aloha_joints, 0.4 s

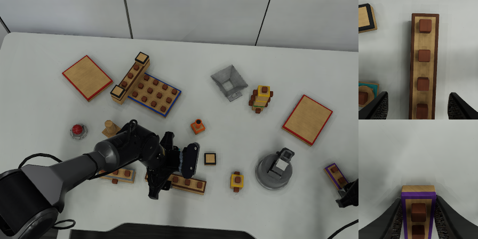R joints -35 106 -48 20 35 96, 269 -437 19, 16 12 -98, -54 84 2, 31. L joints -40 108 -67 -17 44 70, 260 28 69, -2 -27 -96, -99 15 -2, 58. Camera 28 -14 943, 40 4 -92, 9 -100 0
[-0.696, 1.894, -1.163, -0.291, 0.772, 1.230, 0.58, -0.604, 1.850, -0.837, 0.350, 0.608, 1.679, 0.31]

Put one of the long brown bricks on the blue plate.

[-0.716, 1.958, -1.132, -0.323, 0.693, 1.251, 0.57, -0.607, 1.860, -0.837, 0.353, 0.606, 1.663, 0.00]
